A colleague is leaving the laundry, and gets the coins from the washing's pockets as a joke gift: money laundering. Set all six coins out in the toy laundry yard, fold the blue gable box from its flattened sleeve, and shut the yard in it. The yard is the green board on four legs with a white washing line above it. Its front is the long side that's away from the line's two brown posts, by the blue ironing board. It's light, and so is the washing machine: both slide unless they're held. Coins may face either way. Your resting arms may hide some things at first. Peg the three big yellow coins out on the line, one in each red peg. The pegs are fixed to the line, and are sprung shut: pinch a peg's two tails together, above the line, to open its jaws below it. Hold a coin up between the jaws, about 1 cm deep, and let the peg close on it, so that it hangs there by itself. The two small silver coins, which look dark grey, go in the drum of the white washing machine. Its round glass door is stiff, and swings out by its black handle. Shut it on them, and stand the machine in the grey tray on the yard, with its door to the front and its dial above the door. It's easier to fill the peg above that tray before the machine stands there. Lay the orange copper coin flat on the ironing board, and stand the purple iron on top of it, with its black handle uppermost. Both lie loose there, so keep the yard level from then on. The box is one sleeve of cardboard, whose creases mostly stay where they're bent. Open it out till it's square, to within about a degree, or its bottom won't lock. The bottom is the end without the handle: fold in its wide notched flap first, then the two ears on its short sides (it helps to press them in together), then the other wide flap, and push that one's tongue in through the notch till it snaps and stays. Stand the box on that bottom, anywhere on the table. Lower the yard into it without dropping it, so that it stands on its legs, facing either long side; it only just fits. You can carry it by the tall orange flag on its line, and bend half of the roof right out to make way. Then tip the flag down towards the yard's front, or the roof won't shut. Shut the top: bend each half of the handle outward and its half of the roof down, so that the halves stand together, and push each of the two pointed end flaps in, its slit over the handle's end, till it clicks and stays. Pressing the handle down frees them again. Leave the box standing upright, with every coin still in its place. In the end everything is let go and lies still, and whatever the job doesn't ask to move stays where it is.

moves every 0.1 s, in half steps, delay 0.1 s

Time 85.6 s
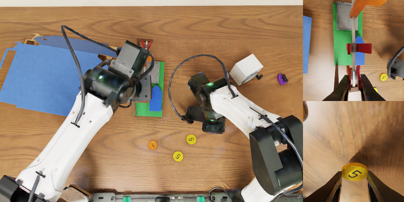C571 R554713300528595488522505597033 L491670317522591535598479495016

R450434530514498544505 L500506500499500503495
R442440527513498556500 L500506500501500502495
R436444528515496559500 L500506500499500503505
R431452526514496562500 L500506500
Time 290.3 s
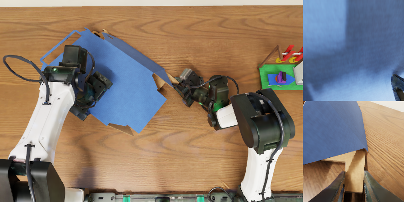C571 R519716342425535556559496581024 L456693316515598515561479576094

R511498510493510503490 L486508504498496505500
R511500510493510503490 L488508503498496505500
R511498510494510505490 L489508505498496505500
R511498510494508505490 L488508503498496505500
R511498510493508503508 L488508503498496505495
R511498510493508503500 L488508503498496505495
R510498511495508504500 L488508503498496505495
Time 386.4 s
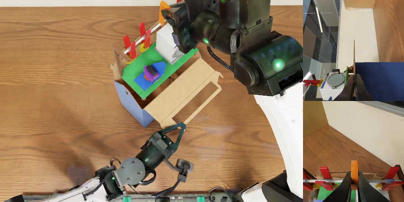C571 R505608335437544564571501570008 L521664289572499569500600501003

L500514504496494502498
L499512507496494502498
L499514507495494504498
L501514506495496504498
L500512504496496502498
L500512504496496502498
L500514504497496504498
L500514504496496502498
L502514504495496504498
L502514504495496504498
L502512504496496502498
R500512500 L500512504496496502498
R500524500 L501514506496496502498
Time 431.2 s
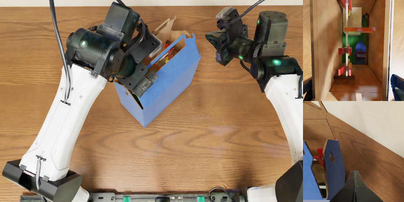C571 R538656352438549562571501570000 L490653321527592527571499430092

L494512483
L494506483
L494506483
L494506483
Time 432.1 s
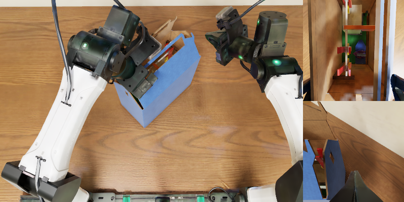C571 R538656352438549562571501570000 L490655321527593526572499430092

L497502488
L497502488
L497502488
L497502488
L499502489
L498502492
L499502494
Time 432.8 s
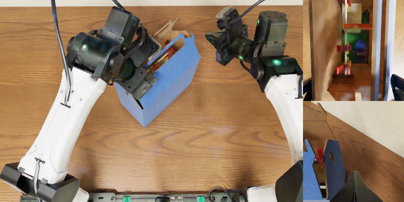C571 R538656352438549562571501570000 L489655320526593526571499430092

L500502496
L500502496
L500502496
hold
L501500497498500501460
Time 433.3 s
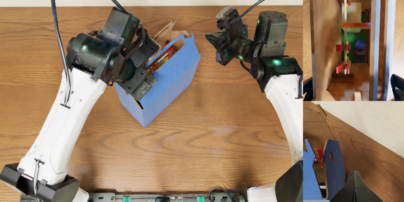C571 R538656352438549562571501570000 L489655319526593526571500430092

L501500497498500501460
L502500499500500500460
L503500501499500498460
L503500501499500498460
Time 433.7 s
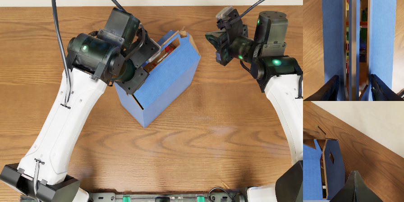C571 R538656352438549562571501570000 L489655319526593526571500430033

L501500502499500498477
L500494504502500499493
L502490510
L502490510
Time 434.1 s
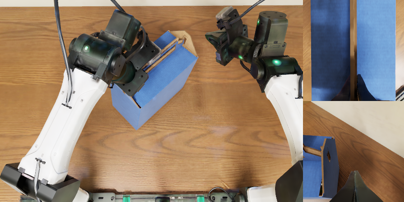C571 R538656352438549562571501570000 L489656318525594523571498430005

L502490510
L502494510
L502496510
L502500510
L502504510
L502506508
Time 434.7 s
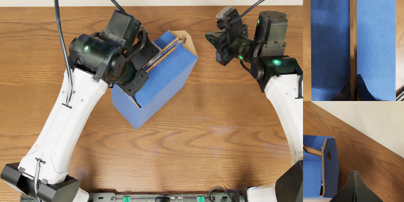C571 R538656352438549562571501570000 L489657318525594524571499430005

L501506506
L500508504
L501510506
L501512506
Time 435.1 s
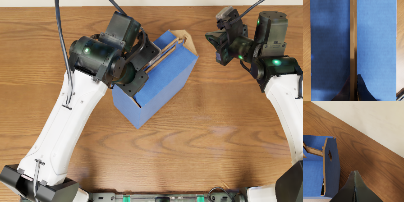C571 R538656352438549562571501570000 L489657318526593525571499430005

L501514506
L501512506
L500510504
L500508504
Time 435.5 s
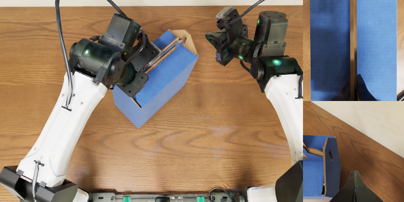C571 R538656352438549562571501570000 L489658318526593525571499430005

L501508506
L501510506
L501508506
L501508506
L501508506
L501508506
L501508506
L501508506
L500508504
L500508504
L500508504
L499508503
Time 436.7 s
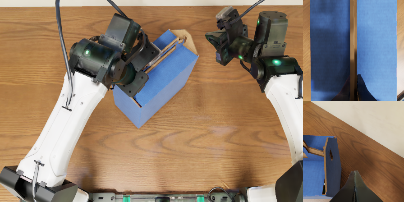C571 R538656352438549562571501570000 L489658318526593526571499430005

L499508503
L499506503
L499506503
L499506503
L499506503
L499506503
L499506503
L499506503
L499506503
L501506502
L501506502498500501517
L501506502498500501517
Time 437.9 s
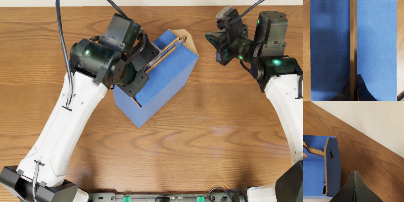C571 R538656352438549562571501570000 L489658319526593526571499430007

L500504500498500501512
hold
hold
hold
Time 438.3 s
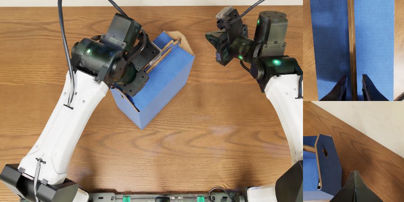C571 R538656352438549562571501570000 L490659319526593526571499430021

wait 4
R501486475493502514537
R502470448486506527537
R502470448486506527521
R499464441484508532500
R498474439478510537500
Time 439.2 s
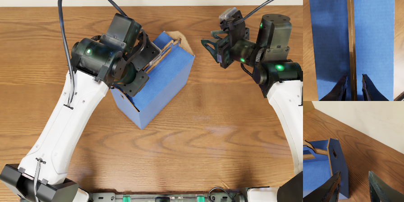C571 R537652348436546562572509568036 L489659319526593525571499430021

R494486441471512542500
R490488447469512546500
R485496454467514547500
R480504458464514546500
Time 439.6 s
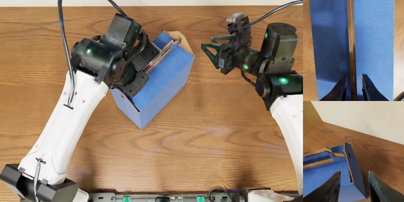C571 R536649342432539562573529562036 L489659319526593525571499430021

R479508461462514547500
R471510463462514547500
R470510461462512547500
R471512463462514547500
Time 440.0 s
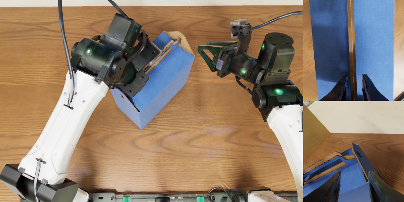C571 R532649338429532562568552551036 L489659319526593525571499430021

R475514465461514545500 L496498495501498497500
R476516467461516545500 L492500493502496499500
R479516470461518543500 L488500488502494499500
R480516472461518543500 L485494487504494498500
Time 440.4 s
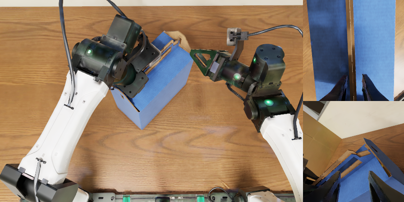C571 R526649334425524561556573539036 L489660318525594524571499430021

R481516478462520542500 L489488490504494498500
R480518481462520540500 L492488497504494498500
R475520485460518541500 L494492501504494498500
R473518489460518541500 L494494501504494498500
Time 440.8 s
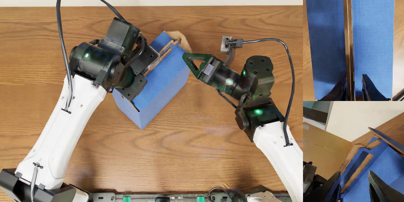C571 R521649331424518563541588524036 L488660317525594524572499430021

R471520494462516540500 L494494501504494498500
R473526499463516535500 L493494499
R478532504466514527500 L494492501
R491536504473512517500 L494492501
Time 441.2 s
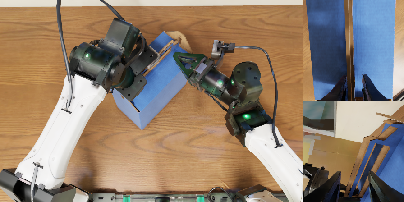C571 R514648330424511564523597510036 L488660317525594524572499431021

R495532504477512513500 L494492501
R495530504481510511500 L494492501
R493530503483508510500 L494492501
R493530503483508510500 L494492501
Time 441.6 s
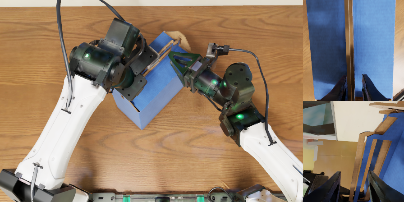C571 R511649331425511565515599501036 L488660317525594525572499431021

R492528502483508510500 L496492500
R492528502485506510500 L496496502
R498526501487506506500
R503526501490506502500
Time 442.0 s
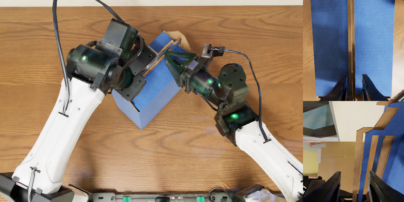C571 R508650332425509565509600496036 L488659316525593526573500432021

R506524499492506502500
R506524499493504499500
R506524499495504498500
R505526497495504498500
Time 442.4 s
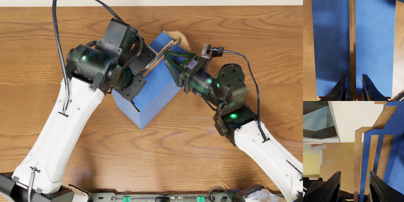C571 R508650332425509566507600494036 L487659317525593527574500432021

R505524497495504498500
R507524497495504498500
R508526498495504498500
R508524498495504498500
R507526497494504496500
R508526498494504496500
R508524498496504497500
R507524497496504497500
R507526497494504496500
R507526497494504496500
R507526497494504496500
R507526497494502496500
R507526497494502496500
R507526497494502496500
R507526497494502496500
R507526497494502496500
R505524497496502497500
R505514497
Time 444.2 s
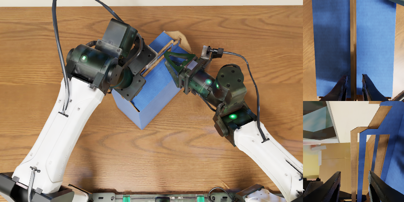C571 R508652332425510566507599493036 L487659317525593527574500432021

R504506500
R504500503
R504500503
R504500503
R496498506
R488496512
R484494517
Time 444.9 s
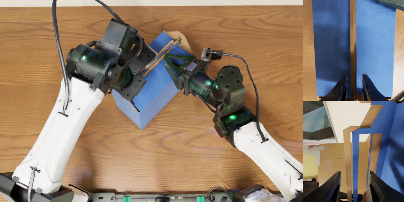C571 R508654332426512566508599491036 L487659317525593527574500432021

R478484519
R484470517507502501500
R485464516508502503500
R486468518508502503500
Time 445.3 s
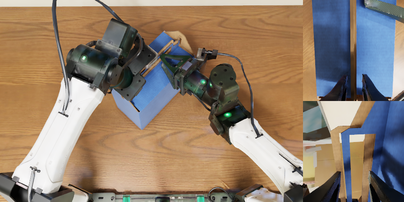C571 R506656333426514565509599489036 L487659317525593527574500432021

R484474518505502502500
R484476518505502502500
R484472517506502504500
R484474517506502504500
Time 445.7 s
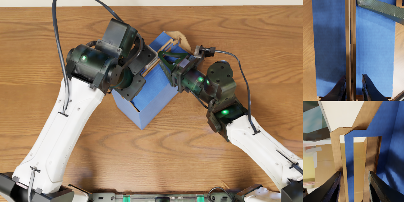C571 R504656335426514566509599489036 L487659317525593527574500432021

R489474514506502504500
R493472512506502504500
R494472510506502504500
R494472510506502504500
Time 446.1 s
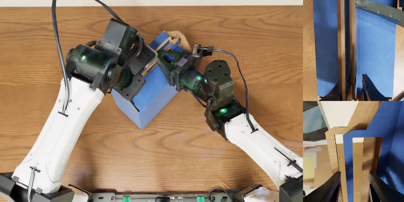C571 R503656335426514565510599489036 L487659317525593527574500433021

R494472510506502504500
R494472510506502504500
R494472510506502504500
R495476509506502504500
R498482505
R499490503 L503500496
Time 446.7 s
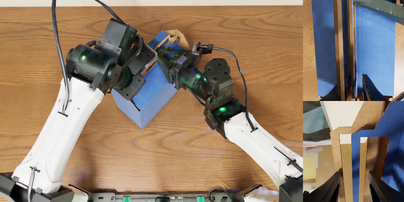C571 R503654336426513566509599490036 L487659317524593527574500433021

R499490503 L504500498
R499490503 L504500498
R499490503 L504500498
R499490503 L504500498
R499490503 L504500498
R499492503 L504500498
R498494501
hold
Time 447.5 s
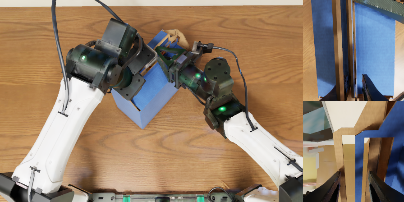C571 R503653337426512567508599491036 L487659317524593527574500433021

hold
R500492500
R500486500
R499484498
R501486497
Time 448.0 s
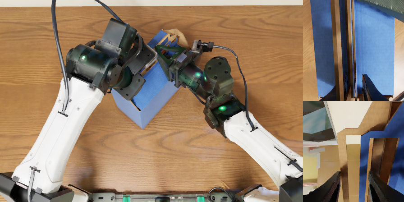C571 R502651337426510567507599493036 L487659317525593527574500433021

R501488497
R500488496
R500486496
R500484496
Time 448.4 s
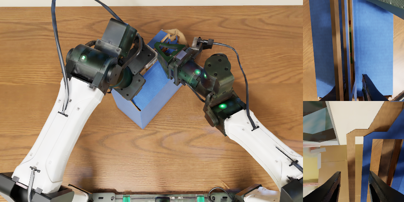C571 R502649338426511567507599492036 L487659317525593527574499433021

R502482495
R503480492
R503486492
R505488491
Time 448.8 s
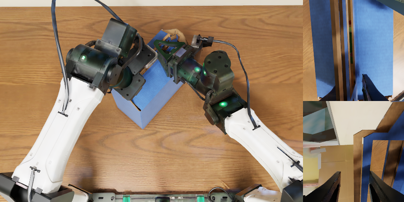C571 R501647338427511567508599492036 L487659317525593527574499433021

R504490489
R504490489
R504490489
R505490491
R505490491
R504490489
R504492489
R504492489
R506492490
R506492490
R504492489
R504492489
R506492490
R506492488
R506492488
R504492489
R504492489
R506492490
R506492490
R504492489
R504492489
R506492490
R506492490
R516496482
R525498473
R545500459501498497500
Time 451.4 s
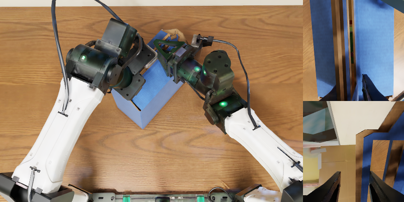C571 R501646338427511567507599492036 L487659317525593527574500433021

R559508448
R569514459506494484500
R570518469515488471500
R560526482521482461500
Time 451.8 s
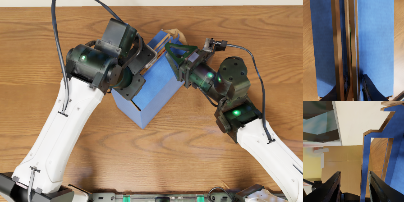C571 R510643334428510569509599495036 L487659317525593527574500433021

R550528485528478456500
R543520488531476454500
R540506490534474455500
R541494494539474455500
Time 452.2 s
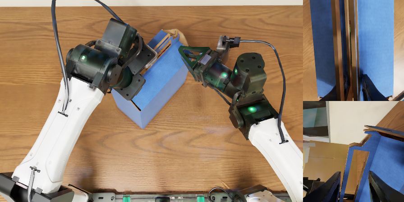C571 R519648334427520566529595504036 L487659317525593527574500433021

R540492496539474455500
R541500498539474455500
R540504501539474455500
R538508502537472456500
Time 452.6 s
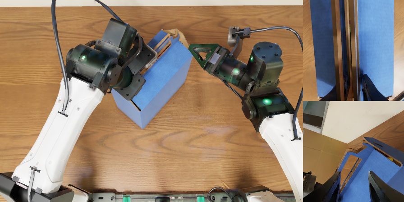C571 R526646336427525563548585521036 L487659317525593527574500433021

R537510504537472456500
R533508509537472456500
R531510510537472456500
R527514514538472458500
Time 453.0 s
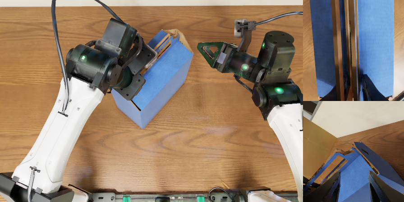C571 R533647339428533561563568538036 L487659317525593527574500433021

R526516517538472458500
R521522521536472459500
R518524525536472459500
R514526529534470460500
